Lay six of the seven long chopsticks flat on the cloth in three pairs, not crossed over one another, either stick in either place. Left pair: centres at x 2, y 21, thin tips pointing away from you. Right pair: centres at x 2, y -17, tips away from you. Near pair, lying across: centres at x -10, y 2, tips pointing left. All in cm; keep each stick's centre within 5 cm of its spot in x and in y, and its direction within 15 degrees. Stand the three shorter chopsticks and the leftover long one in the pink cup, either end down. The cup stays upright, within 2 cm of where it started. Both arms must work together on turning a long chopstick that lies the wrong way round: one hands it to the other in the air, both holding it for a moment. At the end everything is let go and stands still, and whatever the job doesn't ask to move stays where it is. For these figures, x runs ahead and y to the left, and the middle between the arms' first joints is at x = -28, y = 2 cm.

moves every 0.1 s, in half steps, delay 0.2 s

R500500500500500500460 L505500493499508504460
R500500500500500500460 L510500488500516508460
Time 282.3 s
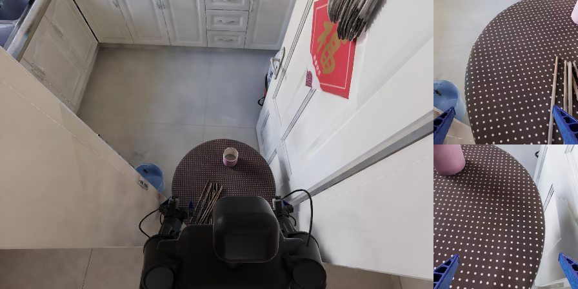C567 R564801304488561579599500515104e580733188 L450800306510557581599501486104e437736187

R500500500500500500460 L516498480501526514460
R500500500500500500460 L521500473499532516460
R500500500500500500460 L520500469497532517460
R500500500500500500472 L520500467497532517473
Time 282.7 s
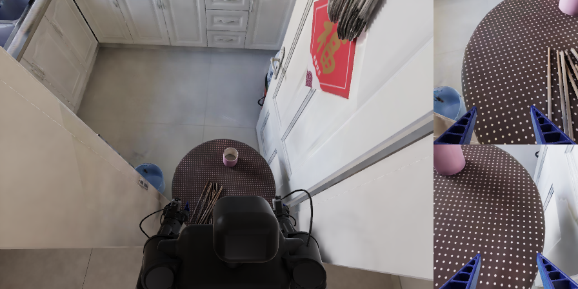C567 R564801304488561579599500515043e580733188 L453800302518559579595511470042e429732187

R500500500500500500488 L519502465499532516489
L517504466500532518500
L515504464500532518500
L514502462499532516500
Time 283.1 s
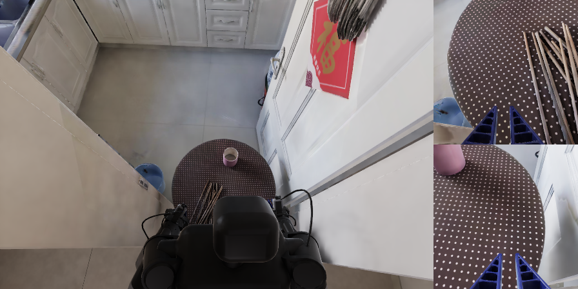C567 R564801304488561579599500515016e580733188 L456800295528563573583523449015e418725189

L512506461497532517500
L510506461497532517500
L508506460499532516500
L507506458499534516500
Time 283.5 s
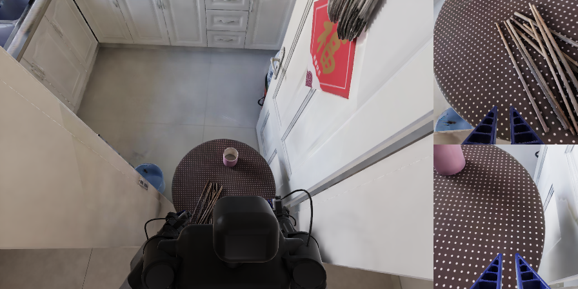C567 R564801304488561579599500515016e580733188 L458801289535567566567531433015e409719192

L505506458497530517500
L503504467499524515500
L504504471498520511500
Re511498502 L503502483499512504500
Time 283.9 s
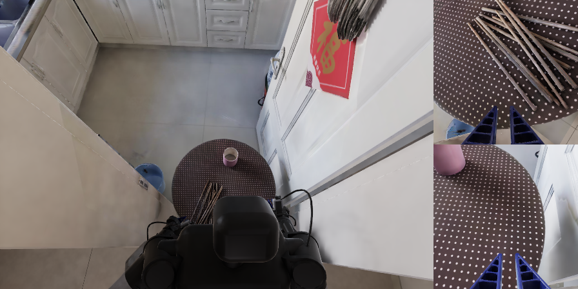C567 R564801304488561579599500515016e580733188 L459803280540572556544538419015e402712197

Re511498502 L501502487499508504500
L501504485499510506500
L501502484499510504500
L501502485499510504500
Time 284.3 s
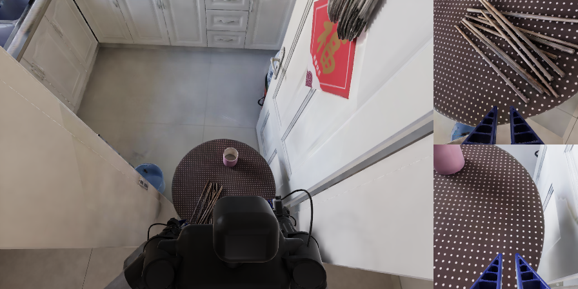C567 R564802304488561579599500515016e581733188 L459803278541574553537539416015e399709198

L501502487501508504500
L501502487501508504500
L501502485499508504500
L500502490499506504500
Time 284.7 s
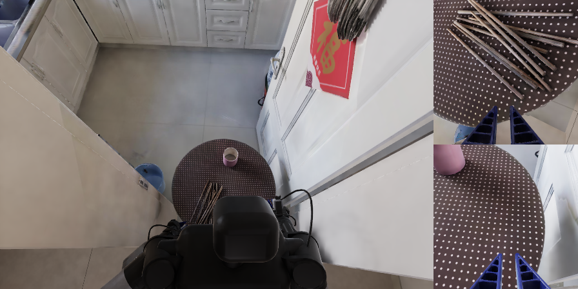C567 R564801304488561579599500515016e581733188 L459803275543576550529541413015e398708200

L501500496
hold
hold
hold
